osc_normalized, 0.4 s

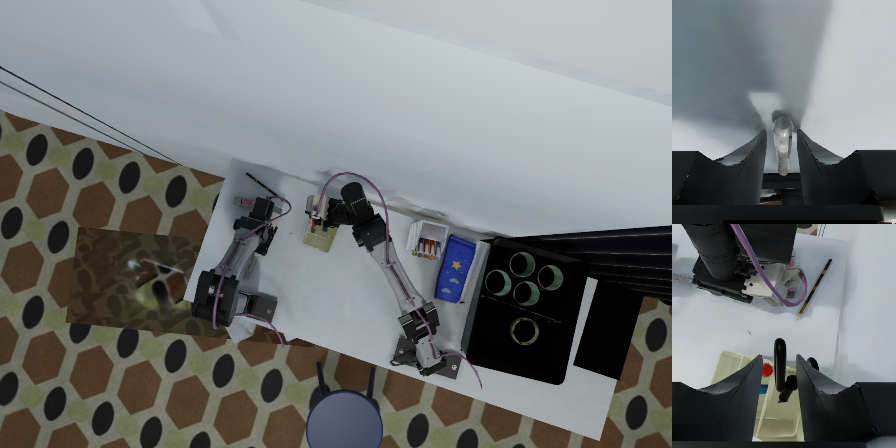R 338 163 189, -13 88 -46, 99 15 1, 31. L 182 319 12, -10 2 -99, -11 -99 -1, 28. Camera 251 63 1471, 6 2 -100, 28 -96 -1

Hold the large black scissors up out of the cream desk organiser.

[-0.015, 0.064, -0.075, 0.002, 0.006, 0.008, 0.32, 0.000, 0.000, 0.000, 0.000, 0.000, 0.000, 0.35]
